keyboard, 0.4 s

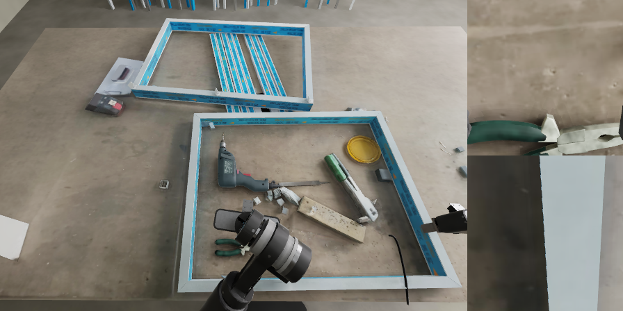R 601 617 76, -2 100 -1, 100 2 -3, 80. L 30 604 96, 3 98 19, 99 0 -15, 49. Camera 717, -1 89 46, 100 1 0

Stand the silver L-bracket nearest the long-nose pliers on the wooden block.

L> d64 f31 w3 i2 e2 x4
